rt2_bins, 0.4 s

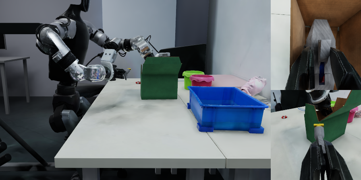R 231 -160 144, 55 83 -8, 84 -55 -1, 5. L 410 15 94, 55 4 -84, 7 -100 0, 23. Camera 307 -1138 272, -2 98 -20, 100 2 0

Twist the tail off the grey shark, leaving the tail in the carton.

0 128 128 128 128 128 128 255 129 127 173 128 128 117 180
